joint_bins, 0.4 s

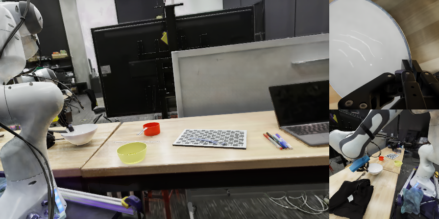R joints 49 24 -10 -110 -13 111 61, 438 281 66, -12 -46 -88, 22 85 -48, 7. Camera -376 -596 375, 90 37 -23, 36 -93 -11

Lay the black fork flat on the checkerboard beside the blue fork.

128 128 128 129 128 126 127 93
